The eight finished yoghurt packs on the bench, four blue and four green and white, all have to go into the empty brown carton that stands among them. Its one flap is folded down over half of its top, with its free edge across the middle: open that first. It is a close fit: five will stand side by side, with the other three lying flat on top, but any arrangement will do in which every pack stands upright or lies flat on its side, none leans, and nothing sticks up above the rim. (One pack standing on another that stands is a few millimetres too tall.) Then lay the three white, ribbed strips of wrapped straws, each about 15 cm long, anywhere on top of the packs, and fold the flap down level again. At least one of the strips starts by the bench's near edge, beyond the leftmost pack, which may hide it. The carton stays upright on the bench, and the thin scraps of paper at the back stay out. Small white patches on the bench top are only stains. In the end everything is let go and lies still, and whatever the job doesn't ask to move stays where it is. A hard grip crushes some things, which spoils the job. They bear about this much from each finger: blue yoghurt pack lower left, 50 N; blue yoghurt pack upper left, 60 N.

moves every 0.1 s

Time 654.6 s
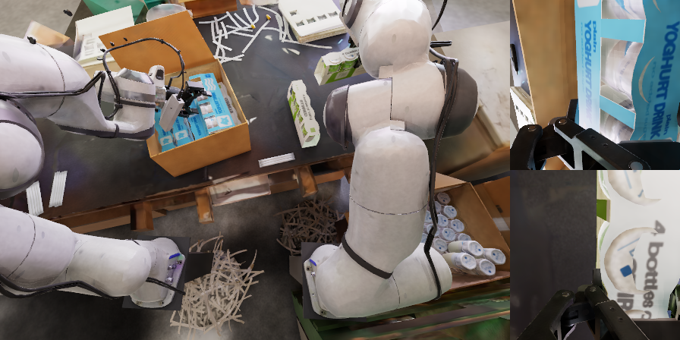C569 R593665427495600504470495595053e558582311 L453670386569566530439575475088e412549279

R465459474497478495490 L476493479
R473467476497483495490 L483492480
R472470477497482495490 L495493484499503499500
R472471478498481495490 L504496486498503500500
R477472481498483495490 L506499487498503500500
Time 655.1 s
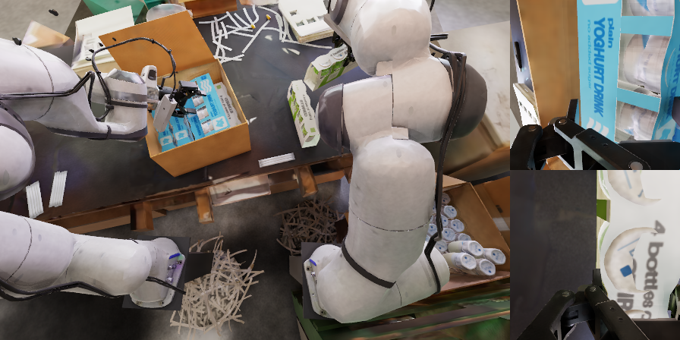C569 R577659422495600502444496583053e552574305 L449667385570564531440577476088e411548277

R473470481499482495490 L515501492498503501500
R470468482500481495490 L523501497498502501500
R475469483500483495490 L525501499498502501500
R472468483500482495490 L530503502
R471468483500480495490 L533505505497500500500
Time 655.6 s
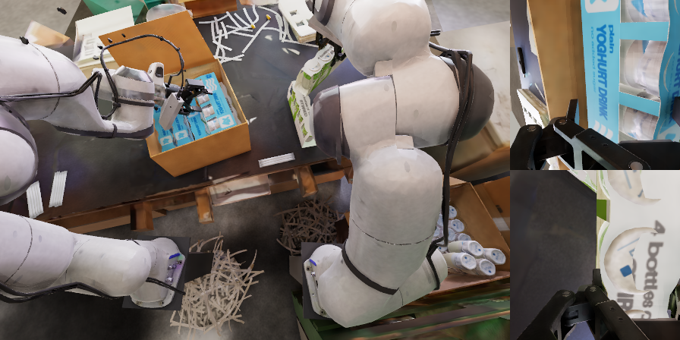C569 R564656419495600501427496568053e549570301 L454666386570565530439576478088e412548277

R477469484500483495490 L530506505496500500500
R475469484501482495490 L524507505496500500500
R473468484501481495490 L517509503496500499500
R478469485501483495490 L511509502496499499500
R475469485501482495490 L506507501497499499500
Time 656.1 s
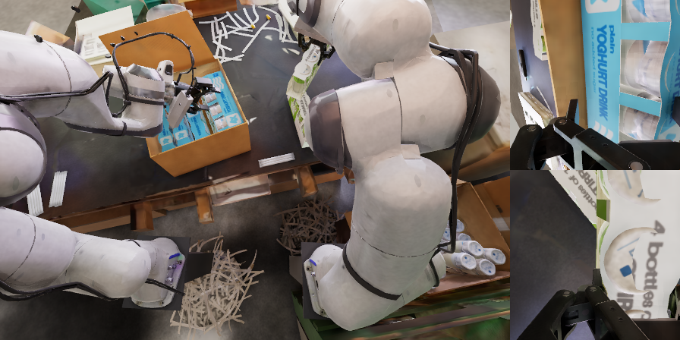C569 R548652415495600500411495546053e545566296 L461666387570565529439576478088e414548279

R473468485501480495490 L505504500497499500500
R479470486501483495490 L504502500
R478469486501483495490 L497490497
R478469485501483495490 L489477494
R485471487501486494490 L487474492
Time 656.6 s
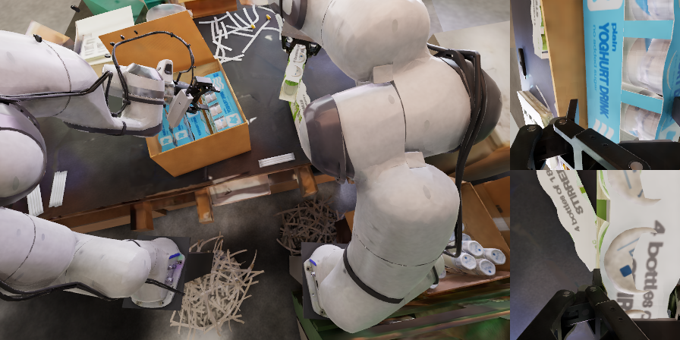C569 R535648413494600500403494525053e543564294 L461666388570565529439576477088e414548279

R485471486500486494490 L478466487
R484471486500486494490 L470465480497501501500
R485471487500486495490 L466469475496501501500
R480469486500484495490 L461475471495501504500
R476467485501481494490 L459480468493500506500
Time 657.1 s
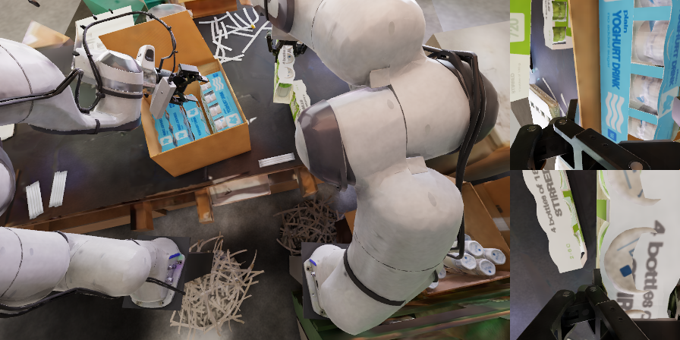C569 R522646410494600500400494503053e541562291 L451652387569566530438575477088e410545268

R475466486501481494490 L456484466493500508500
R476466487501481494490 L454486465492500509500
R479467488501483494490 L453488464492500509500
R481468489501483494490 L452488464492500509500
R482469490501484494490 L452489464493500510500
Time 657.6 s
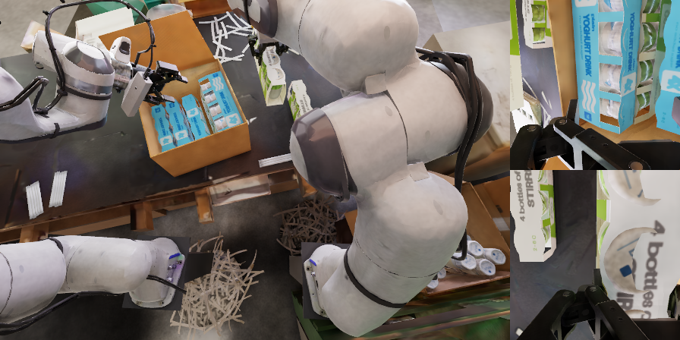C569 R507642405493600499403493478053e539561289 L436646380561575526430566474088e407543258

R482469491501484494490 L453490465493500510500
R478470490501487493490 L453490465493500510500
R474470488502491493490 L453491465492499510500
R471471488502493493490 L452491465492499510500
R469473486502496493490 L451493465492499510500
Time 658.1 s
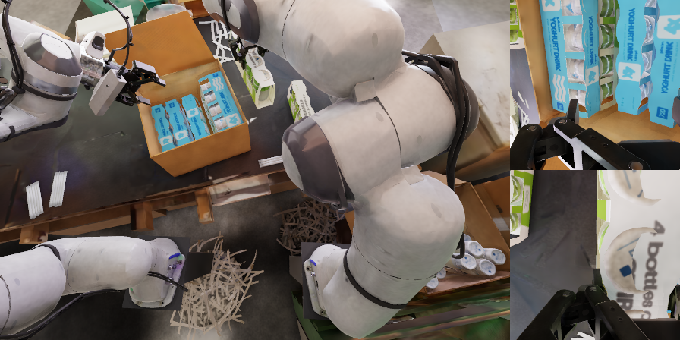C569 R492640400493600498408493462053e535561287 L419641373552583522422556471088e406542249

R469474486502499493490 L451494465493499510500
R470475486502502493490 L451494466493499510500
R472476487502504493490 L451496467493498511500
R473477488502504493490 L450497467492498511500
R475478490502505493490 L451497468492498511500
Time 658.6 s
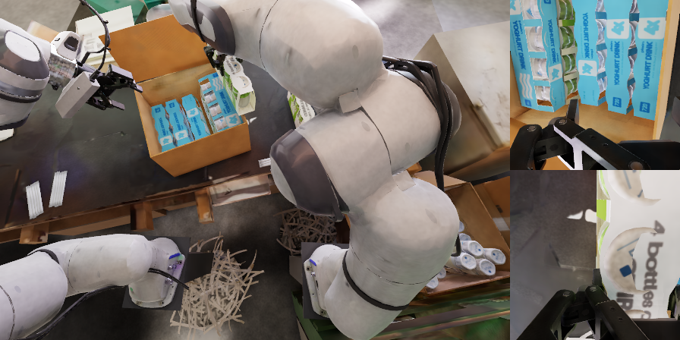C569 R476639392493600497409493458053e531561285 L402638365541589518416545469088e406542243

R487479496502505493490 L450498468492498511500
R498480502503505493490 L451499469493498510500
R507481507503505493490 L454500471493498510500
R512482509503505493490 L463501474494499508500
R512482510503505493490 L468501476494499507500
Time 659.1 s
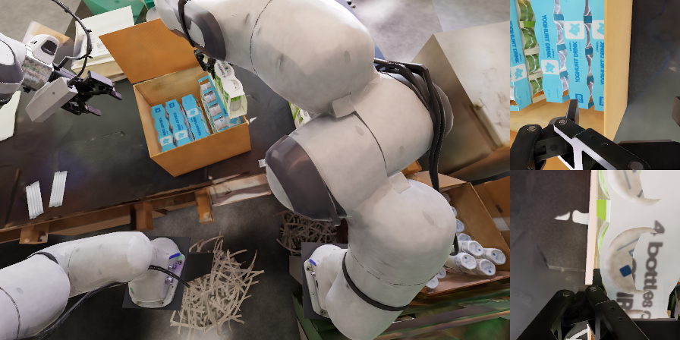C569 R471638389493600497410492458053e530562284 L387638359532594515412535467088e406542241

R512481510503505493490 L472501478494499506500
R512481510503505493490 L474501479494499506500
R510482509503504494490 L477501480495499506500
R506486507502503496490 L479501481495499505500
R503492505501502498490 L482501482495499505500
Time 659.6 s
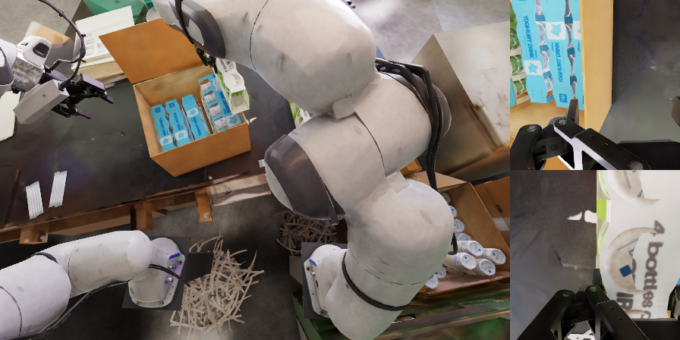C569 R474634391498600499408498462053e530562285 L381638357527595513411530466088e406543241

R501497503 L482501482495499504500
R500501502 L482501482495499504500
R499502500 L482501482495499504500
R499502499 L484501483496499504500
L487501484496499503500
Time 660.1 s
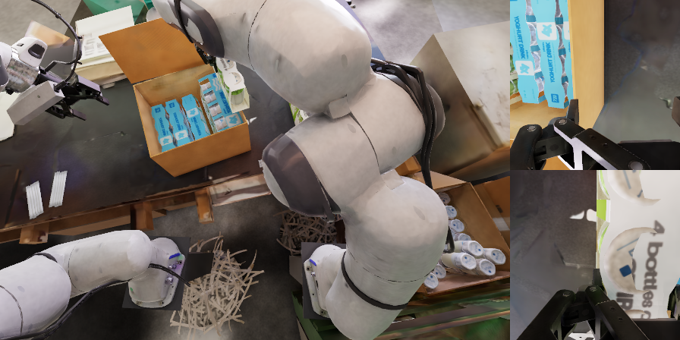C569 R474634392499600499407499462053e529563285 L378638355526596512410528465088e406543240

R500499498 L490501485496499503500
R500498498 L491501485496499503500
R500498498 L491501486496499503500
R500498499 L491501486496499503500
R500498499 L493500488497499502500
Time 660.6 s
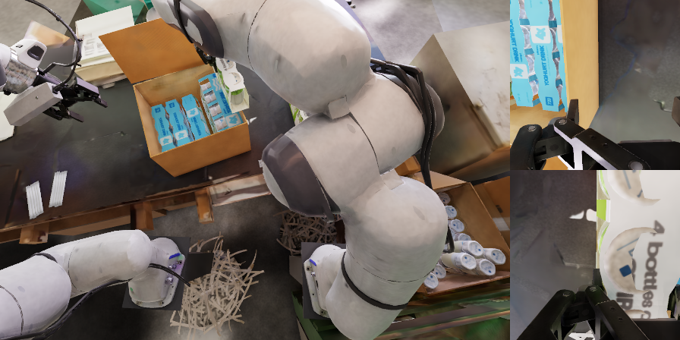C569 R473634392499600500407499462053e529563285 L376638353524597509410526465088e406543240

L496500492
L499500495
L500501498
L501502499
L501502499
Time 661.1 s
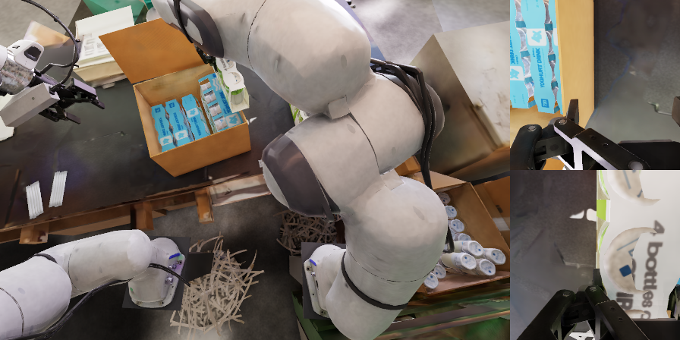C569 R474634392499600500407499462053e529563285 L375638352523597508410524464088e406543239

L501502499
hold
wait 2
R501501498
R501501498
R488503494498500506490 L490504495500501501500
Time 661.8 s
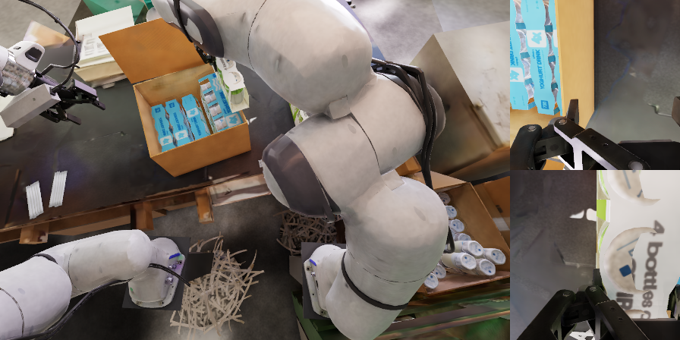C569 R474633392499600500407499462053e529563285 L375638351523597508410525464088e406543239

R476505490496500512490 L480507489500501502500
R462508486493500518490 L468511483500502503500
R453509484491499523490 L462513480500504503500
R449510485491499525490 L459514478501505503500
R450510487491499527490 L459515478501505503500
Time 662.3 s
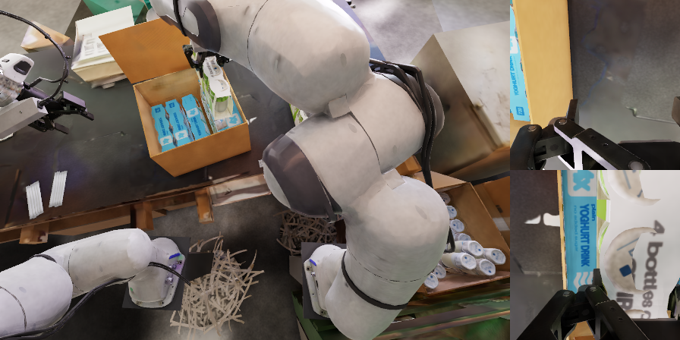C569 R462635386483598492409481464053e529563285 L365641345520598506409521464088e406543238

R450510489491500527490 L459515478500505504500
R451511490491500527490 L459516479500505504500
R450511491491500527490 L459516480500506504500
R449511492491501527490 L458516480500506503500
R450515493491501528490 L457517480499506503500
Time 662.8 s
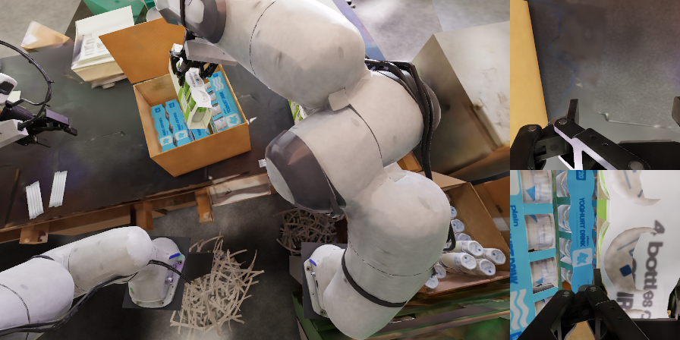C569 R442638379453586479420449468053e530564287 L349646334515599506406516469088e405543237

R452518494490502529490 L455518481499505504500
R461527497492502523490 L454520482498505504500
R469535500495502516490 L453521482498505504500
R473539502497503511490 L453522482497506504500
R477541503498503509490 L452522481497506504500
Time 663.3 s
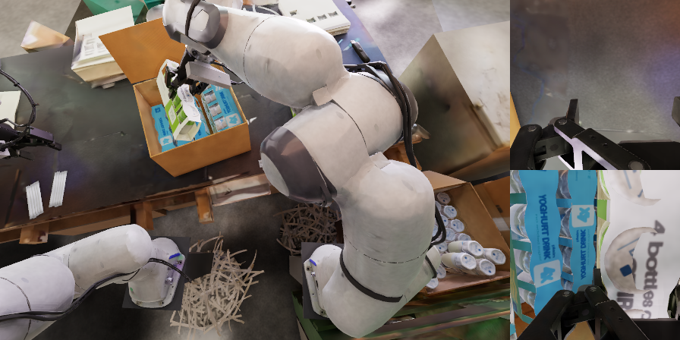C569 R431650375439575473431434471053e528569292 L334651325510599505405511472088e403543239

R480542503498503508490 L451521481497506504500
R484543504499503507490 L450520481497505504500
R488537505499503507490 L449519481497505504500
R490529506499503506490 L448519481497505504500
R491522506499503506490 L447519481497506504500
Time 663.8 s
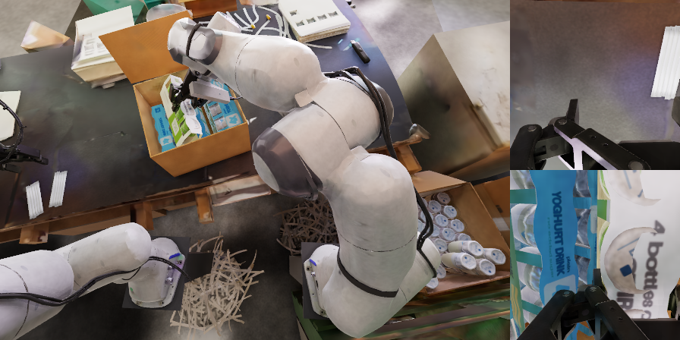C569 R428666374439574472432433471053e525574295 L320657316506600504403507476088e400543243

R492513506499503506490 L457516486496505503500
R492505506499503507490 L456516486496505503500
R492501506499504506490 L454516485496505504500
R492501506499504506517 L449517482496505505500
R493502506499503506517 L446519479496505505500
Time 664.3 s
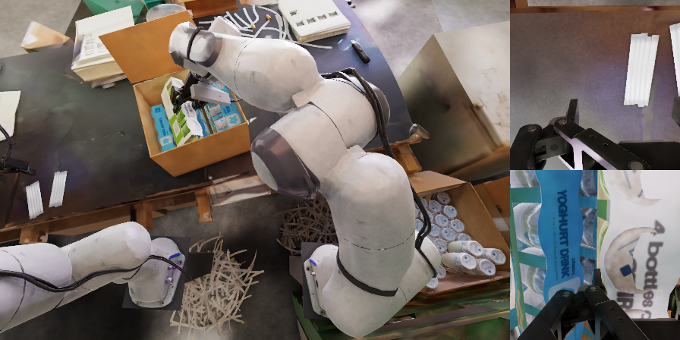C569 R428668374438574473432432471053e524575295 L309661310502600503402503480088e396543248

R493502505499503506517 L449519480496505504500
R497500505499503505512 L460515486496504502500
R504500506499502502500 L471512493497503501500
R513494507 L480508500
R520486508 L485506504
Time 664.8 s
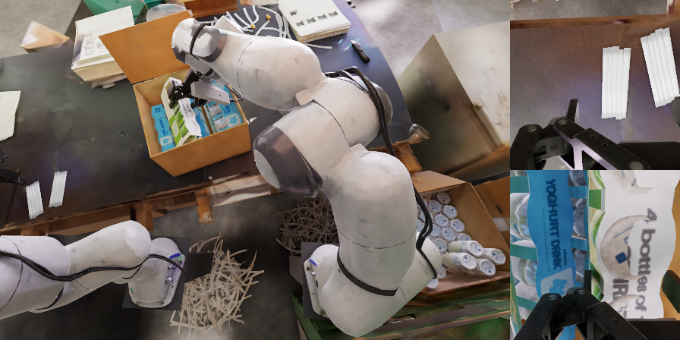C569 R427665377433570475435429474070e526574296 L298665304499600499402498483088e392544253

R525480508 L487505504
R529476506 L488505504
R537476506499499496500 L489505504
R543479505500499493500 L489506504
R548483505500500490500 L489506502
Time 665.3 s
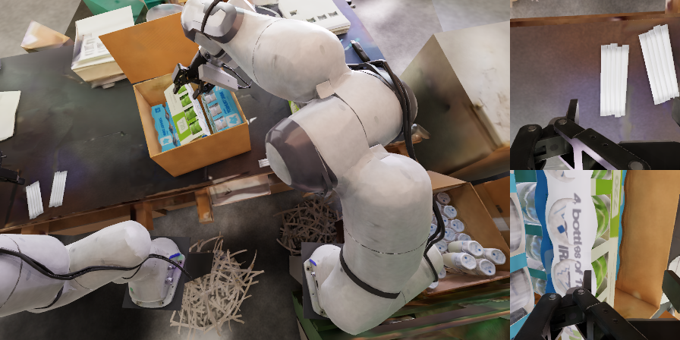C569 R435652382431569477436428473070e531570295 L297665305499600500401499484088e391544255

R540494501500500490500 L492505501
R542497499499501488500 L495504500
R546498499499501486500 L498501500
R542501498498501486500
R546498499498502486500 L502498500
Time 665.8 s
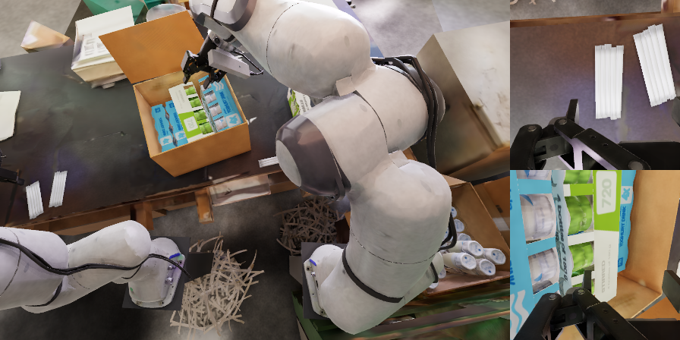C569 R446645386436574480431433472070e534565292 L295666305499600498401498484088e389545258

R550497500499502485500 L503498500
R555496501499503484500 L503498500
R559497500499503484518 L503498500
R561498498499503484518 L503498500
R562501496499503484518 L503498500
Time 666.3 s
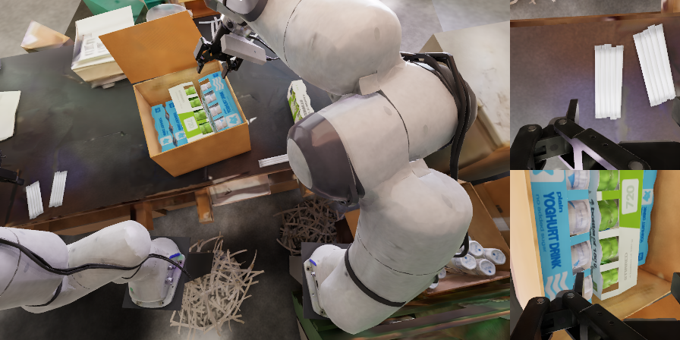C569 R462639389445582483423442472085e538561288 L295666305499600498401498484088e389545258

R562505493500504484505 L503498500
R563508490500504484500 L503498500
R562509488499504484500 L503498500
R563512487500504484500 L503498500
R562513486500504484500 L503499500
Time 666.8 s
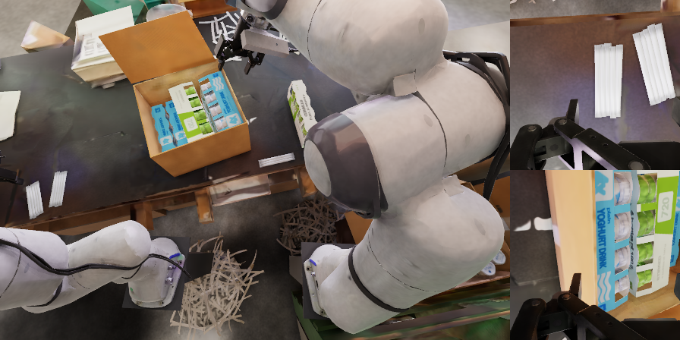C569 R481637389455589487416454472088e542556283 L294666305499600499401498484088e390545258

R562515485500504485500 L503500499
R561515485500505485500 L503500499
R561516486501505485500 L502500499
R561515486501505485500
R561515485502504485500
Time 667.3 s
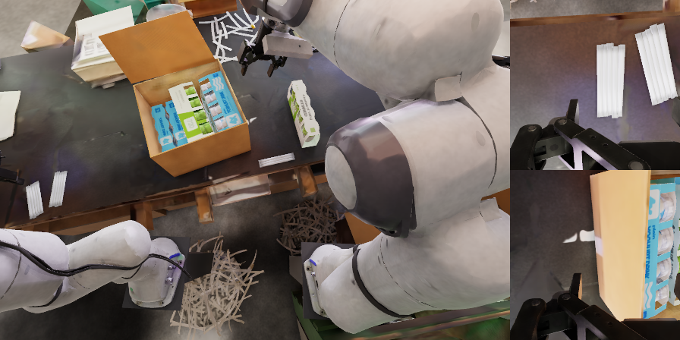C569 R499639387466594491410465474088e547552277 L295666305499600499401499484088e390545257

R561514485502504485500
R560514485502505485500
R560513485501505486500
R560513485501505486500
R560512486502504486500
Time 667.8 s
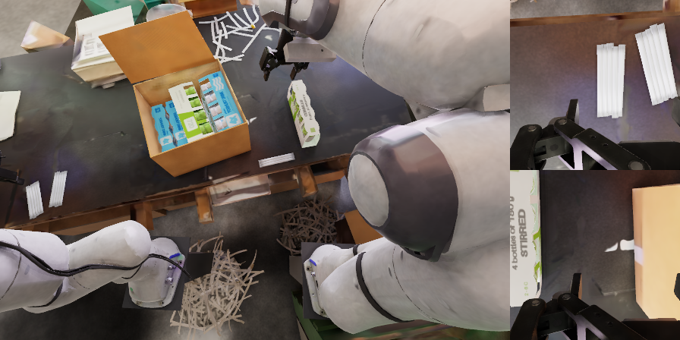C569 R518642384478597495406477476088e552549272 L295666305499600499401499484088e390545257

R560512486502504486500
R559511486502504486500
R555511486501504487500
R545509488501504489500
R539509489501504490500
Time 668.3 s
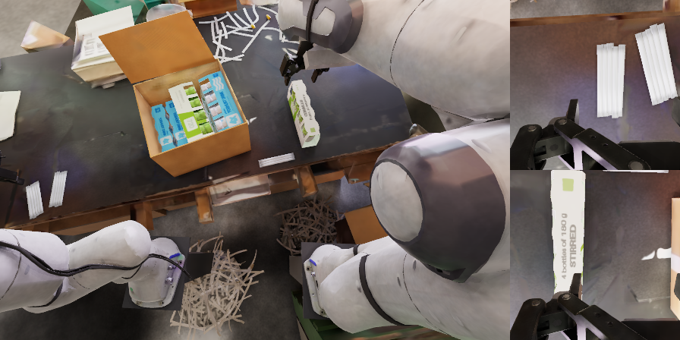C569 R534643382487599498403487478088e555547267 L295666305499600499401499484088e390545257

R535508490501503490500
R532508491501503491500
R529507491501503492500
R527507492500503492500
R526506492500503492500
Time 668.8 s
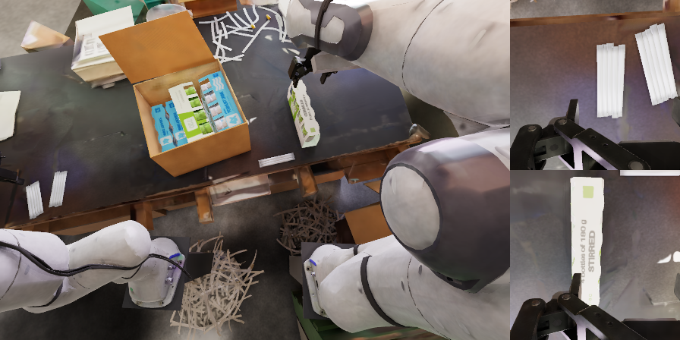C569 R541644380492600499402492480088e557546265 L295666305499600499401499484088e390545257

R524506493500502492500
R524506493501502493500
R523506493501502493500
R521505493500502493500
R519505493500502494500
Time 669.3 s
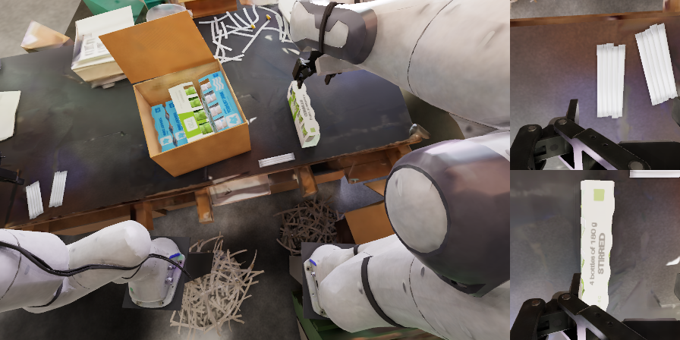C569 R544645380494600500402494480088e558546264 L295666305499600499401499484088e390545257

R516504494500502494500
R515505494500502494500
R515505494500502494500
R514505494500502494500
R511504495500502496500
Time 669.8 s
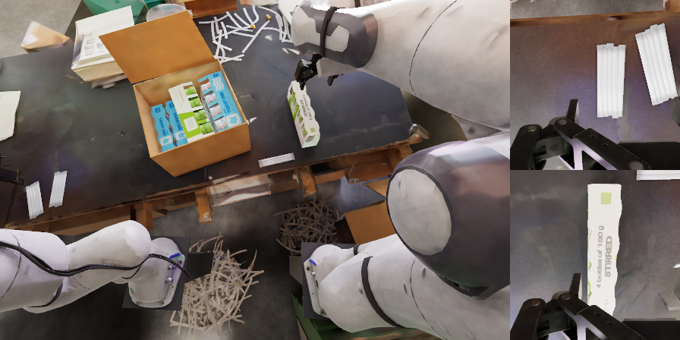C569 R547646379497600500402497481088e558545264 L295666305499600499401499484088e390545257

R507502497
R504500498
hold
hold
hold
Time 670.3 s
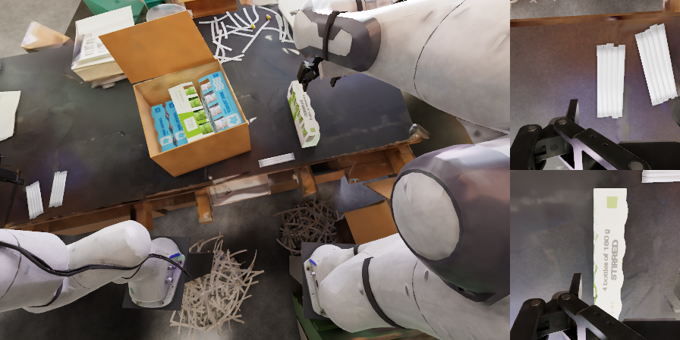C569 R549646378499600500402499482088e559545263 L295666305499600499401499484088e390545257

R498501501
R498501501
hold
hold
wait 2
R499513509
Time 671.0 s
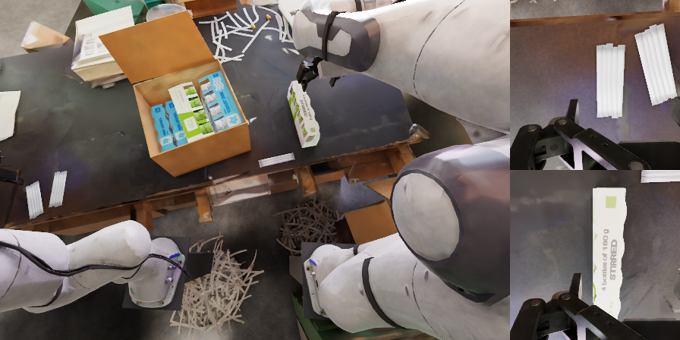C569 R548646378499600501402499482088e558545264 L295666305499600499401499484088e390545257

R498526517
R496538524
R496537523
R494541524
R493542526
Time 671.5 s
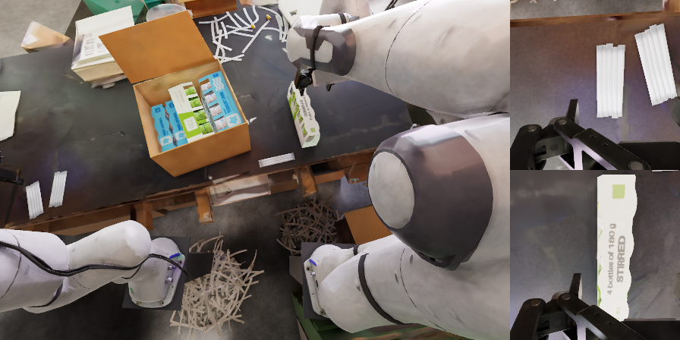C569 R548657383501600501401502483088e555548270 L295666305499600499401499484088e390545257

R492543529498499503500
R493547526498498503500
R495550523499498502500
R496552519499498503500
R496553514499498503500
